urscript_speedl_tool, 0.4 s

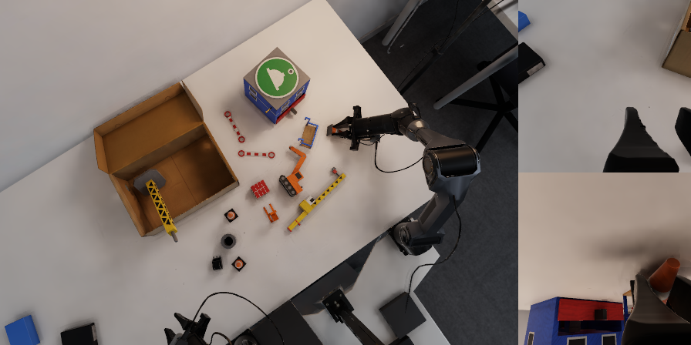R 258 1072 313, -69 72 8, -12 0 -99, 21. L -211 880 -240, -67 62 42, 54 2 84, 35. Camera 1088, 0 99 16, 100 0 0

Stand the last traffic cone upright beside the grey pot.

speedl(in_tool([-0.063, 0.002, -0.050, 0.11, 0.03, -0.21]), a=5) # right
rq_move(255) # right
speedl(in_tool([0.000, 0.000, 0.000, 0.00, 0.00, 0.00]), a=5) # left
rq_move(164) # left
